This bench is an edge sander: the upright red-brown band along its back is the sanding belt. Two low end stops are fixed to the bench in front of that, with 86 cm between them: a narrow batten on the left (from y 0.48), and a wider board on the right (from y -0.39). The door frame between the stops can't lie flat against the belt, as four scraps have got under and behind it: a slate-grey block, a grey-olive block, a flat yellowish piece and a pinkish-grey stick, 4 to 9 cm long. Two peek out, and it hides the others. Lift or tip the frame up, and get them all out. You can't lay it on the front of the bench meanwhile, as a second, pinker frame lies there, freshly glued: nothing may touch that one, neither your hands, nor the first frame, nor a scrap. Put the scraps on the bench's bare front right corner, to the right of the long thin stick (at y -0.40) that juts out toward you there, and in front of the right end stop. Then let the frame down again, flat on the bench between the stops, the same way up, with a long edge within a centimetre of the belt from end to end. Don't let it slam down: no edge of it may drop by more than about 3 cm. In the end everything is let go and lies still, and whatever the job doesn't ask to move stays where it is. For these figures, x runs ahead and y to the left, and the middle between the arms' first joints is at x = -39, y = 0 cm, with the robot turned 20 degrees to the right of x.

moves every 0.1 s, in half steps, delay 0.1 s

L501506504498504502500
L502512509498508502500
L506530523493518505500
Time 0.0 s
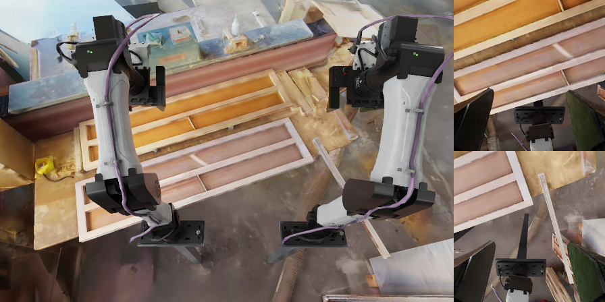C561 R578635357500588548600500500087 L442636360501588548600499499087

L510546536490528508500
L513560549488538512492
L514566555487544516492
L511566559489548516492
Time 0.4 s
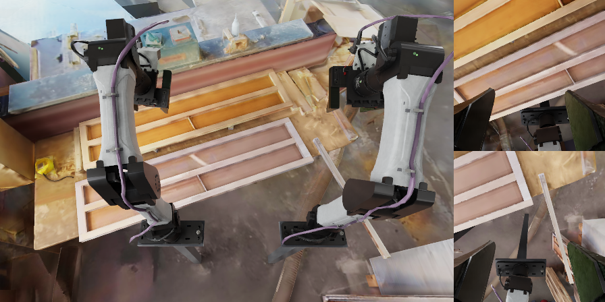C561 R578635357500588548600500500087 L445645365505591540599502484079

L511566561489550518500
L510568559489550518494
L510568559489550518500
L508568556489550518494
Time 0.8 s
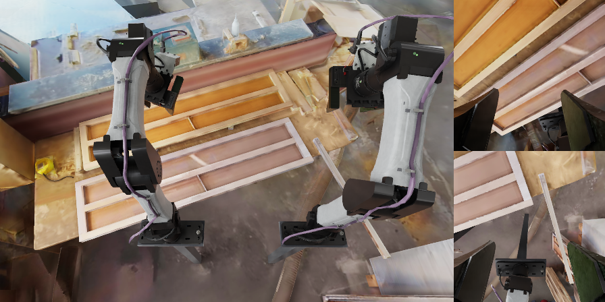C561 R578635357500588548600500500087 L448656375508594532592506460073

L506568556489550518500
L506568556487550518494
L508566556488550520500
L507560560489552518494
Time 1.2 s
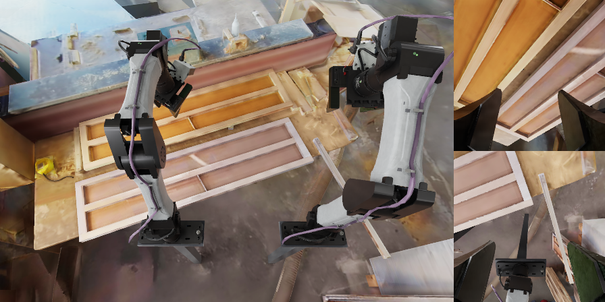C561 R578635357500588548600500500087 L450667382509597523581507442067

L507554560490552519500
L507552562490552519493
L506556558489550518495
L506560554489550518494
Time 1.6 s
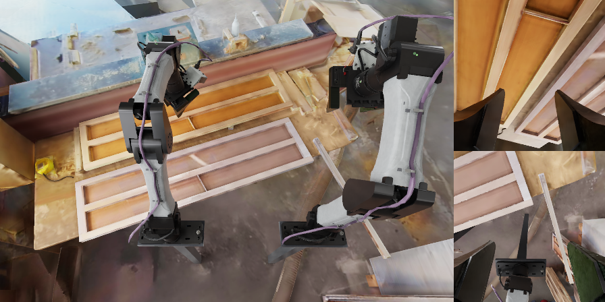C561 R578635357500588548600500500087 L453679393506599514562507422058

L505562548487546516500
L502552535490538512500
L501544527490532508500
L499538518491526506500
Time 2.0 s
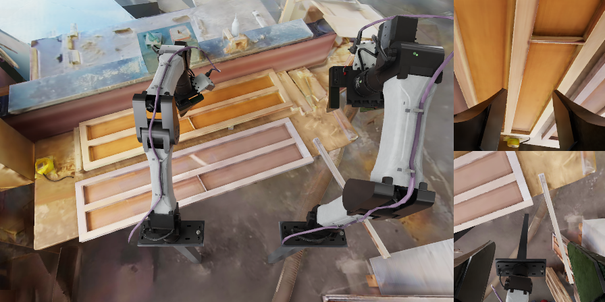C561 R578635357500588548600500500087 L454689399504600509548506412055

L499532518493522505500
L501532516493518505500
L502526513493516503500
L502522511495514503500
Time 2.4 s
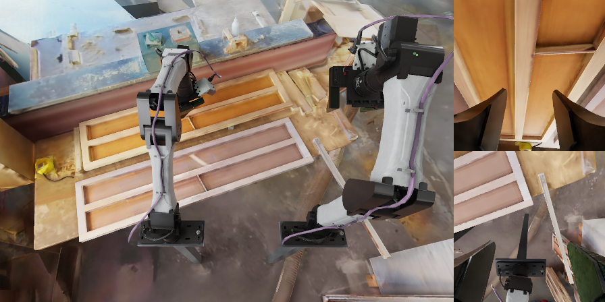C561 R578635357500588548600500500087 L454695402503600506539504408055

L501514504495510503500
L502514502495510503500
L504516503493508503500
L504522503493510503500
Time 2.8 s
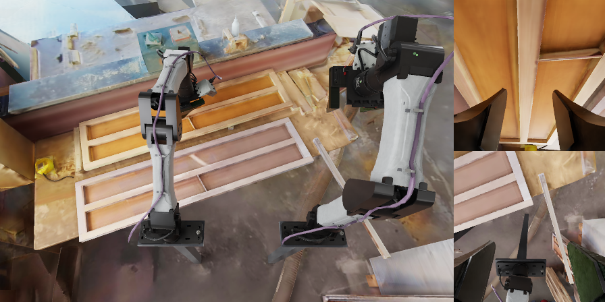C561 R578635357500588548600500500087 L454697403503600506537504407055

L504522503493510503500
L502516500493508503500
L500512498494506501500
L501508496494506501500
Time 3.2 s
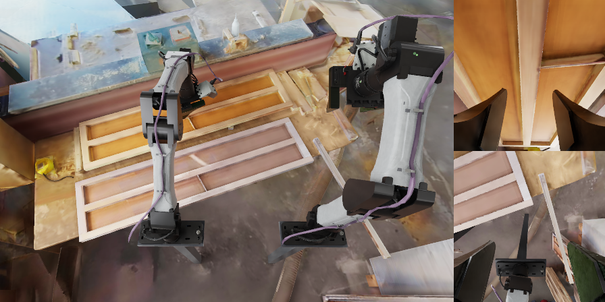C561 R578635357500588548600500500087 L455699404503600505535503406055

L501504496496504501500
L501504496496504501500
L501504496496504501500
L501504496496504501500
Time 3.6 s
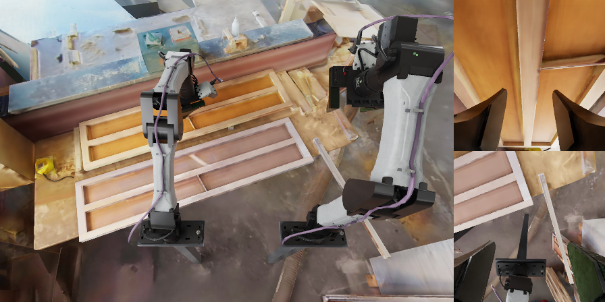C561 R578635357500588548600500500087 L455699404503600505534504406055

L501504494496502501500
L499502492
L499500492
L499500492
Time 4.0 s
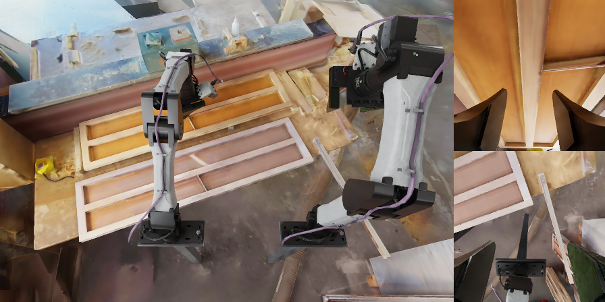C561 R578635357500588548600500500087 L455700405503600505533503406055

L499500494
L499498496
hold
hold
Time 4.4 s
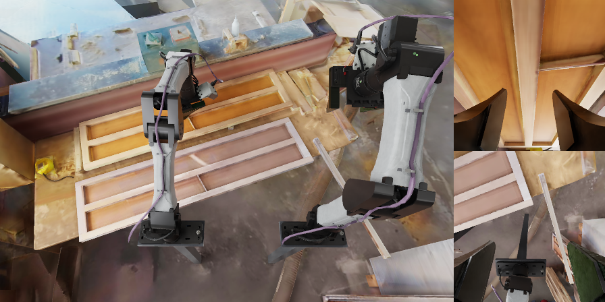C561 R578635357500588548600500500087 L455699404503600503533502406055

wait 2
L498508502
L497516504
L495526505502500502500
L495534507
L495536507
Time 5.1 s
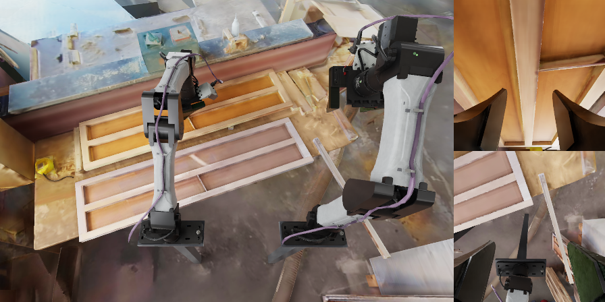C561 R578635357500588548600500500087 L455701404502600503533502406055

L497536508
L497534508
L497534506
L497528504
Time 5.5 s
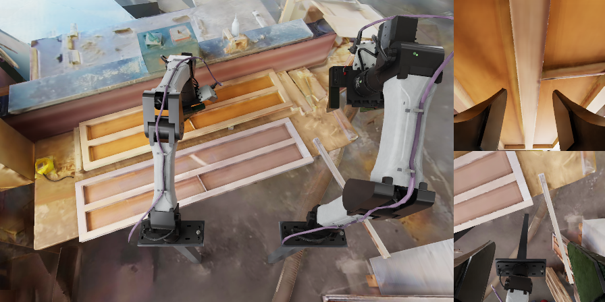C561 R578635357500588548600500500087 L454704404502600503533502406055

L497528504
L497528506
L497526504
L497522504
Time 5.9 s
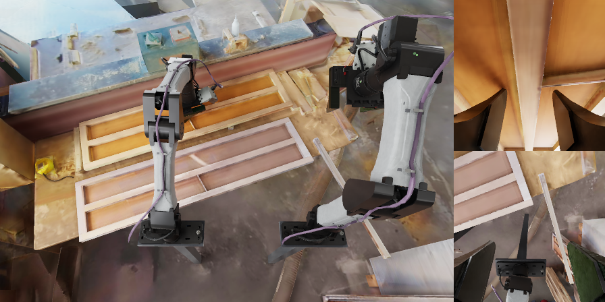C561 R578635357500588548600500500087 L454706404502600503533502406055

L497518504
L497516504
L498516502
L498516502
L498514502
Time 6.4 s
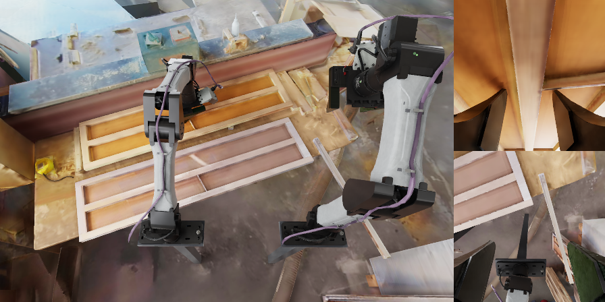C561 R578635357500588548600500500087 L454707404502600503533503406055

L498514500
L500514500
L500514500
L500508500501500496495
L500504500501500496495
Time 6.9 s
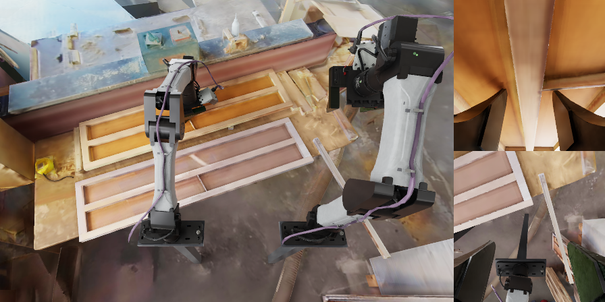C561 R578635357500588548600500500087 L454707404500600504532503405053

L500504500501500496460
L500504498501500496460
L502504498501500496465
L500506502503500496477
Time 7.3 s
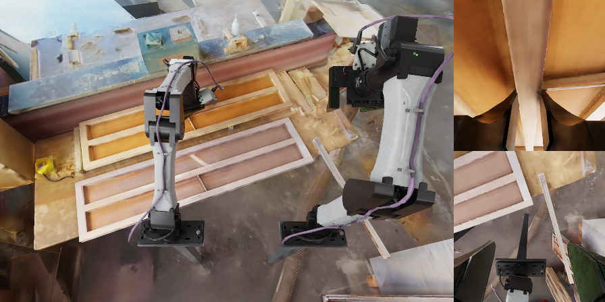C561 R578635357500588548600500500087 L454707404500600503532503405024

L500504502503500496477
L500504502503500496477
L500492500
L500480498
L503450496
L503418494506500499490
L507380485514498503490
L508344477521498506490
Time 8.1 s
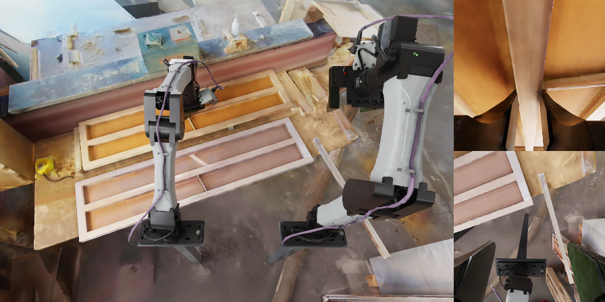C561 R578635357500588548600500500087 L454706403500600501532501405024

L509348485524498504490
L508356491526498503490
L504338491534496504490
L498358491531494506490
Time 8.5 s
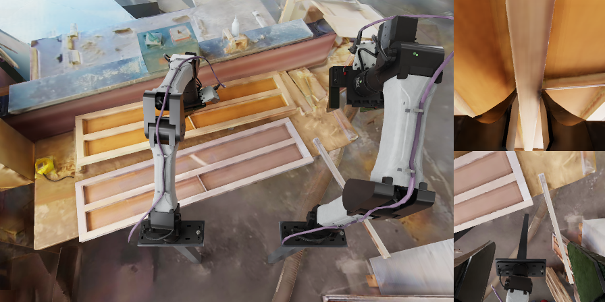C561 R578635357500588548600500500087 L456699401498600503530503405024

L497332485539492509490
L496348489535492509490
L495328495545492510490
L492350499541492508490
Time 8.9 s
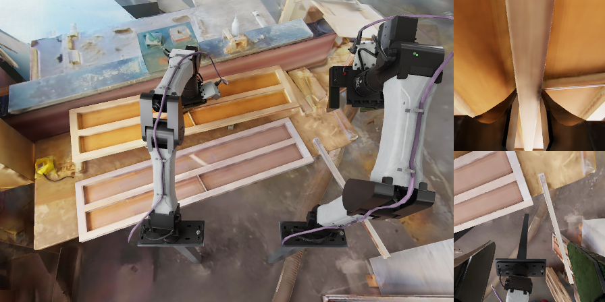C561 R578635357500588548600500500087 L457690400495599509529510405024

L489332502551492511490
L489354502545492508490
L486336510555492512490
L488354512549492509490
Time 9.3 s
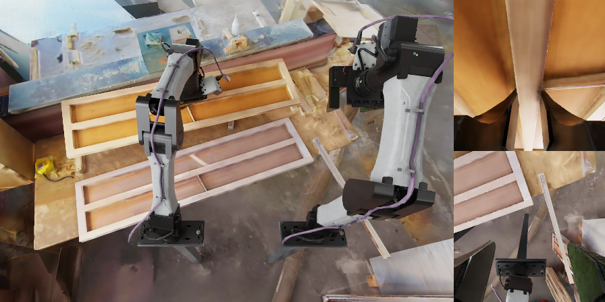C561 R578635357500588548600500500087 L457679399491598518528520406024

L485334516559492511490
L487350518555492508490
L485328524565492510490
L487342524562492507490
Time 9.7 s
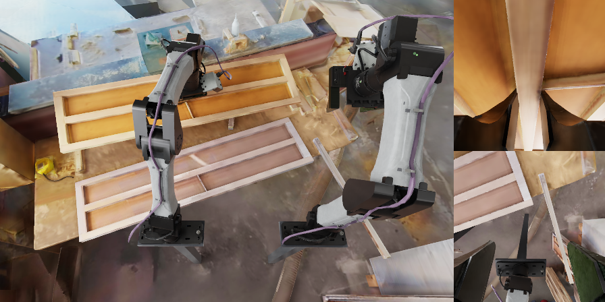C561 R578635357500588548600500500087 L457673398487596525526528408024

L487358524556492506490
L485338526564492508490
L485350524560492507490
L485354524558492505490
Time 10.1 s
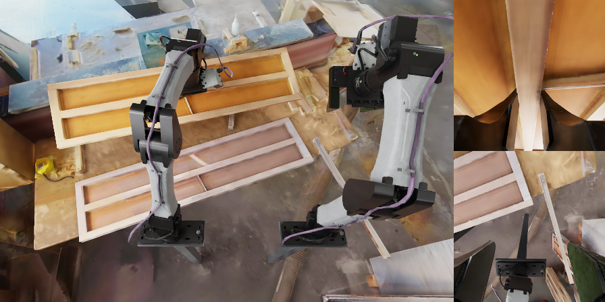C561 R578635357500588548600500500087 L457666400484593533525536410024

L482326531568494506490
L482334531564494506490
L482344529562494505490
L485352526558494505490
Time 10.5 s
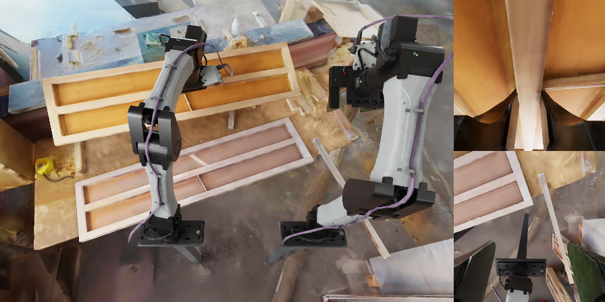C561 R578635357500588548600500500087 L456662400482591538524542413024

L487358524555496502490
L484322534568496506490
L484324534568496506490
L486332532564496506490
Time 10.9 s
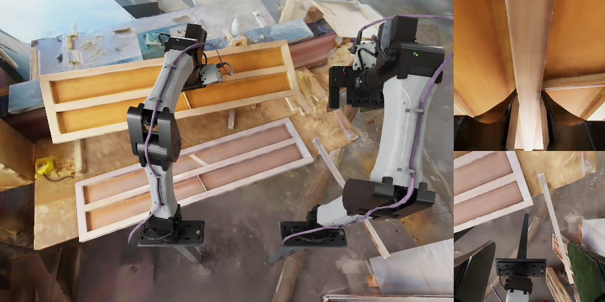C561 R578635357500588548600500500087 L456660401480589542523546414024

L489350526557496502490
L485328540564496504490
L485334540562496503490
L485338538560496503490
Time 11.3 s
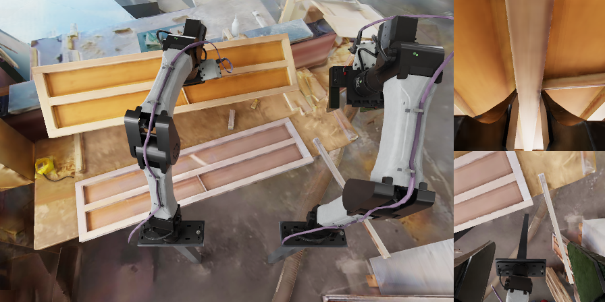C561 R578635357500588548600500500087 L455653403478585549521553418024

L488356530557494500490
L483332539564496504490
L483336538562496503490
L483338536562496503490
